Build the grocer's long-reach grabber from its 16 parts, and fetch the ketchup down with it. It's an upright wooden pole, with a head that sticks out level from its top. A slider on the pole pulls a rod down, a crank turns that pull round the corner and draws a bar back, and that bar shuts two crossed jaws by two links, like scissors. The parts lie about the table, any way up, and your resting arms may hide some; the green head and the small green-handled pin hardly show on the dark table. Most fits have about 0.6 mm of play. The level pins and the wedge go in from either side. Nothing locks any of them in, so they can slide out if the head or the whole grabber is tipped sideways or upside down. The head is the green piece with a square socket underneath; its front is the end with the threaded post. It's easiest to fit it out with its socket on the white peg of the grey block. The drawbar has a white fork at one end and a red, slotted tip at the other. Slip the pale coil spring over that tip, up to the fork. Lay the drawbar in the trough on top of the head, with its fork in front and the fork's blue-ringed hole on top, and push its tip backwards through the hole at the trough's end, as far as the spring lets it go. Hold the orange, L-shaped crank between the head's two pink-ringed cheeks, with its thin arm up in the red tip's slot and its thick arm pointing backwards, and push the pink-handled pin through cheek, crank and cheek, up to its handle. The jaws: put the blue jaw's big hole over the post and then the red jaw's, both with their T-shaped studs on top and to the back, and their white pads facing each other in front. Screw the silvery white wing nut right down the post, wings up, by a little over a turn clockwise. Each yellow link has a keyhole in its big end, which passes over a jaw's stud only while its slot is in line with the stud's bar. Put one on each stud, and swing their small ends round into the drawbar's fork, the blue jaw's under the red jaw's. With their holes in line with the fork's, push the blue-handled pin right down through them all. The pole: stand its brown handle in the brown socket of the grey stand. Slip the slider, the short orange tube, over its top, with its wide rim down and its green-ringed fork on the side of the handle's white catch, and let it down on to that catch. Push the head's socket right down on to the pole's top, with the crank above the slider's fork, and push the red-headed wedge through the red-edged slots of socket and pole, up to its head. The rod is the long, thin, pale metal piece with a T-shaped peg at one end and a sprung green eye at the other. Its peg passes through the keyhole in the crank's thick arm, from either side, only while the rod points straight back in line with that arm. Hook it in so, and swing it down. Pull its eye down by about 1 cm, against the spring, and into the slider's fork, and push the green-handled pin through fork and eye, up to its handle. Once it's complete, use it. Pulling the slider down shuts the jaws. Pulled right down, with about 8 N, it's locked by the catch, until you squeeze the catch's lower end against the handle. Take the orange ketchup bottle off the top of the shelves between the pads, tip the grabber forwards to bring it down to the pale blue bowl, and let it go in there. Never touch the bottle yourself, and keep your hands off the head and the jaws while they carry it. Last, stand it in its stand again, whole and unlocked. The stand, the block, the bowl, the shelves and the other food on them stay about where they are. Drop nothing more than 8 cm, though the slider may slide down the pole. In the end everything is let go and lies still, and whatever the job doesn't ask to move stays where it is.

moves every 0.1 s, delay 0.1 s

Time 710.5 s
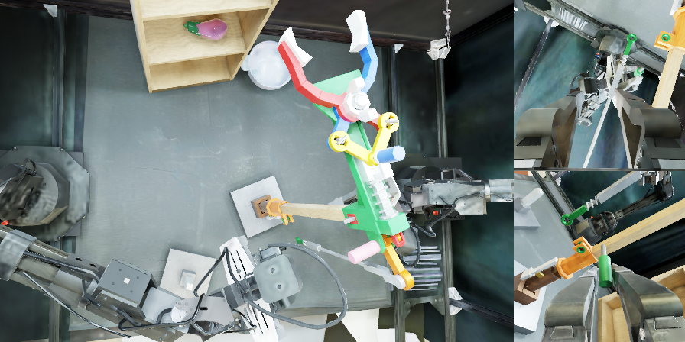C574 R576656242402507484486413547012 L554636219586549514468530590032

R492526499500501495490 L511497514525494506500
R495515498 L507496507514496503500
R498509499 L503496503506498500500
R499506500 L502496500
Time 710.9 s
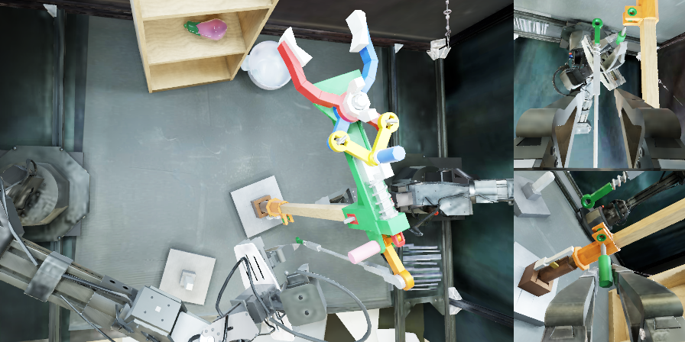C574 R574664242402512486482414548012 L558637224580550533461502592032

R500505500 L502496500
R500505500 L501497499
R500505500 L501496499
R500505500 L501496499
R500505500 L501496499
R500505500 L501496499
R500505500 L501496499
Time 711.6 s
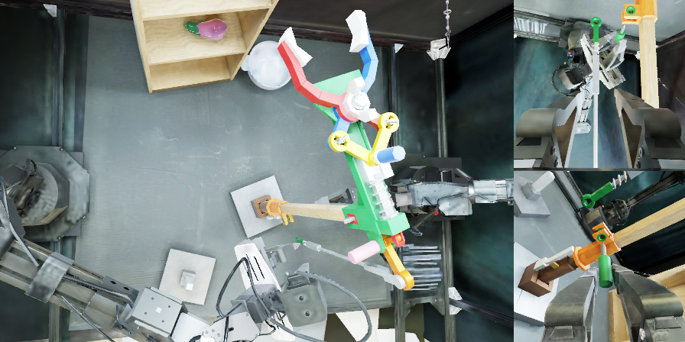C574 R574664242402512486482414548012 L558636224580550533461501592032

R500504500 L501498499
R500503500 L501499499
R500503500
R500503500
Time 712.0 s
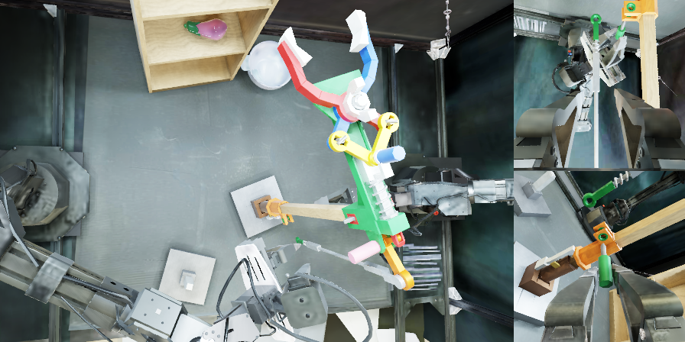C574 R574664242402513486482414548012 L558636224580549534461501592032

R500503500
R500503500
R500503500
R500503500
R500503500
R500502500
R500502500
R500502500
hold
R500502500 L505502502
R500502500 L509505503
R500502500 L516508507
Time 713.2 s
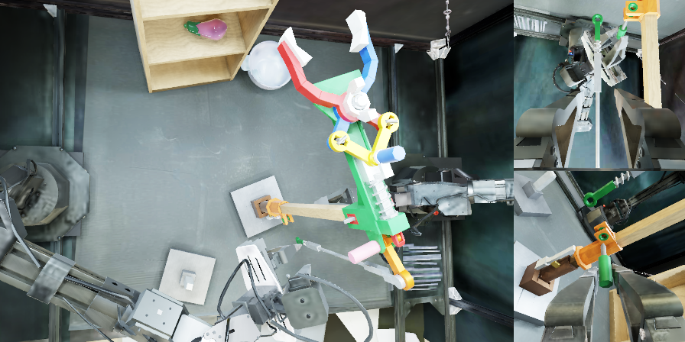C574 R574664242402513486482414548012 L559636223581549533462501592032

R500502500 L520510511500500500500
R500502500 L520510513
L517509512
L513506510
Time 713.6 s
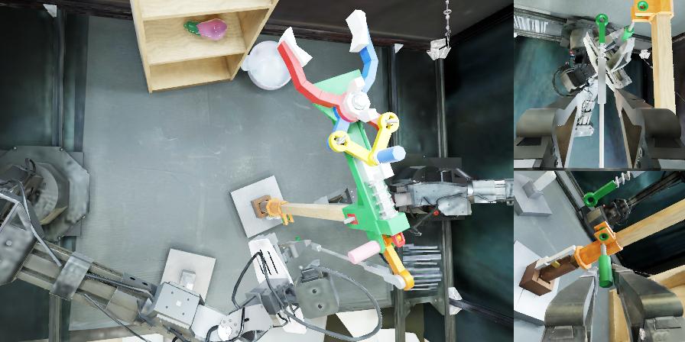C574 R574665242402513486482414548012 L564639224581549532462502593032

L510504508
L506502506
L503500506
L502499506
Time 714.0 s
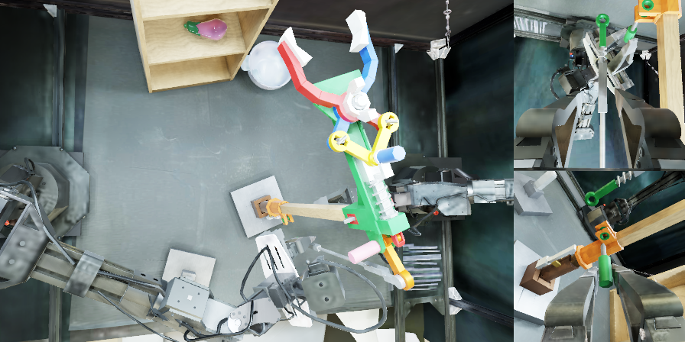C574 R574665242402513486481414547012 L567642226581549532462502593032

L502499506
L502499507
L501499506
L501499506
L501499506
L501499506
L501499506
L501499505
L500499503
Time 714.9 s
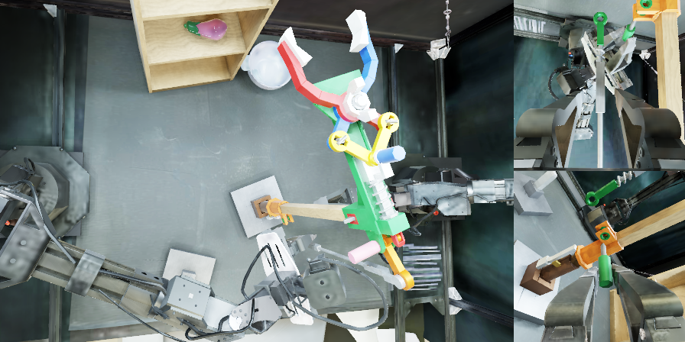C574 R574665242402513486481414547012 L568642227581549533462501592032

hold
hold
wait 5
L500500500500501500467
L500500500500501500467
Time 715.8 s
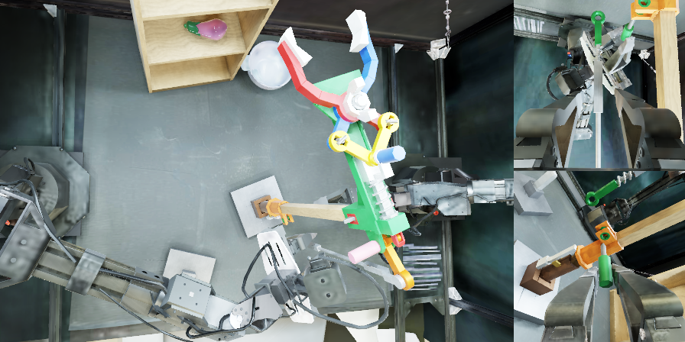C574 R574665242402513486481414547012 L568641227581549533462501592025

L500499500499500500481
L499500501499499500492
L499500501500499500492
L499500501500499500492
hold
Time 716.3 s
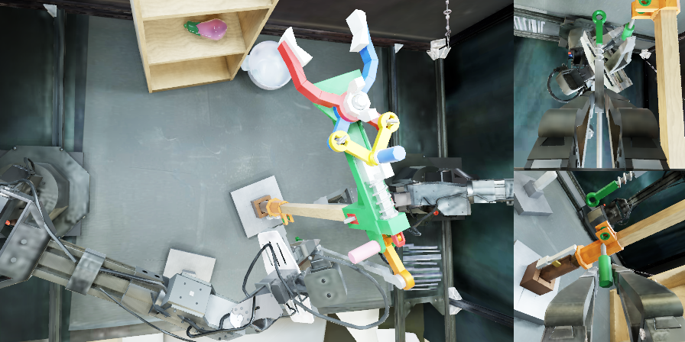C574 R574665242402513486481414547012 L568641227581549532463501593008

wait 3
L498502502501500501492
L497503504
L496506508504500502492
L494509513506500504492
L494511513506500504492
L494510512505500503492
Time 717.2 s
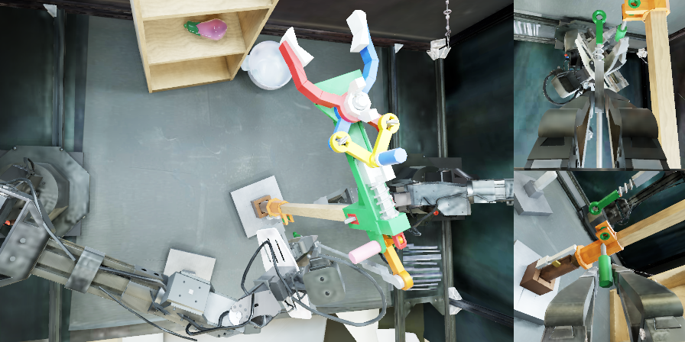C574 R574665242402513486481414547012 L567642229580549535462496593008

L495507508503500502492
L497505505
L498504503
L498503503
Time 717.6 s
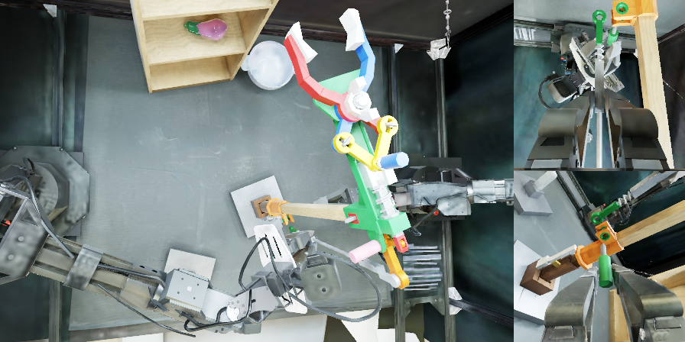C574 R574665242402513486481414547012 L566644231579549536462493592008

L498503503
L498503503
L498503503
L498502502
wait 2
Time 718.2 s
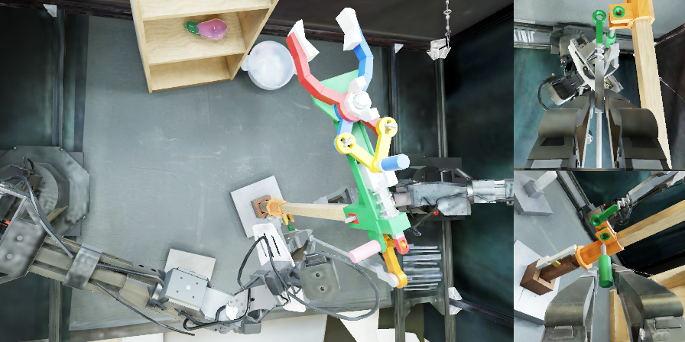C574 R574665242402513486481414547012 L566644231579550536463492592008

hold
L500501502501500501492
L499501503
L498501505502500501492
L497501505503500501492
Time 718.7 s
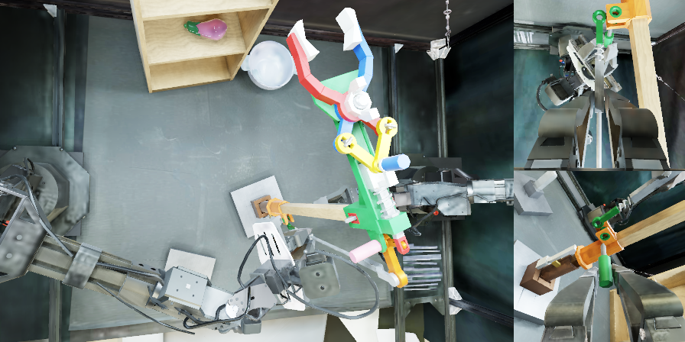C574 R574665242402513486481414547012 L566644232579550536463491592008

L498502507504500501492
L497502507504500501492
L497502508504499502492
L498502505
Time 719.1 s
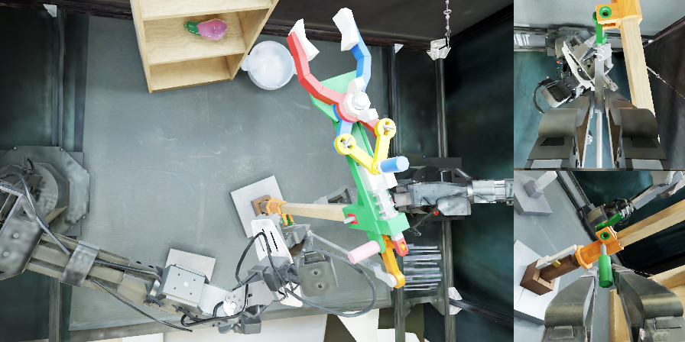C574 R574665242402513486481414547012 L565645234578549538463487592008

L499502503
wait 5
R499500500
R497498500
R495498499
R494496499
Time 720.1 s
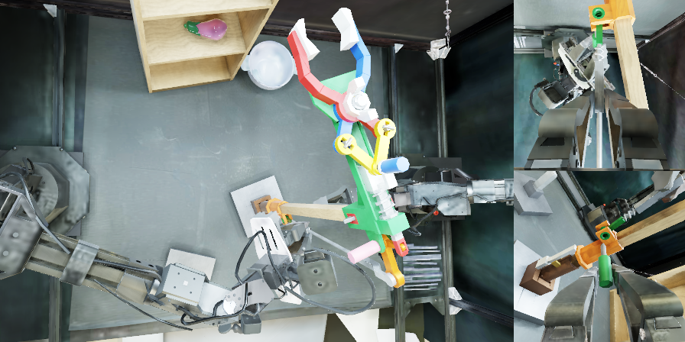C574 R573665242402513486481414547012 L564645235578549539463486592008

R495497499
R497499498
R499499498
R499498499
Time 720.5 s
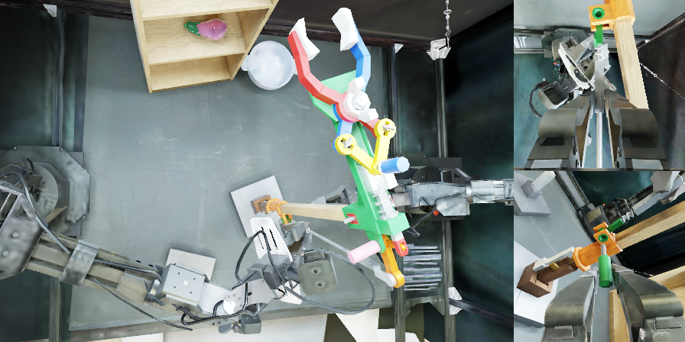C574 R572664242402514486481414547012 L564645235578549539463486592008

hold
hold
R499498499
R499499499
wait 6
R498499499
R496499498
R494500498
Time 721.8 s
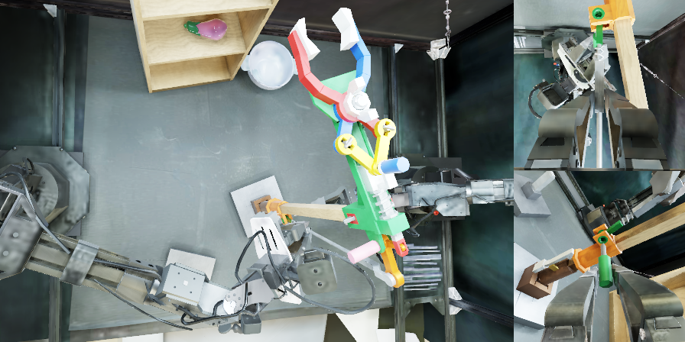C574 R572664242402513486481414547012 L564645235578549539463486592008

R492501497
R490499497
R490499496
R492499497
